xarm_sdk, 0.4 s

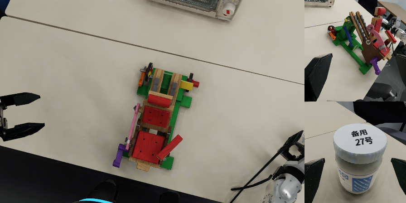R 320 -424 61, 82 -50 -26, -52 -85 -1, 81. L 223 225 220, 47 -84 -25, -71 -53 46, 81. Camera 143 -40 808, 25 6 -97, 23 -97 0
right.set_servo_cartesian([319.9, -424.1, 61.2, -177.6, -75.0, -33.9])
right.set_gripper_position(843)
left.set_servo_cartesian([222.5, 225.3, 220.0, 118.9, -58.5, 4.1])
left.set_gripper_position(837)

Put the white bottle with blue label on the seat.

right.set_servo_cartesian([334.5, -434.1, 54.1, -180.2, -75.3, -31.8])
right.set_gripper_position(850)
left.set_servo_cartesian([222.6, 225.2, 220.2, 118.8, -58.5, 4.2])
left.set_gripper_position(850)
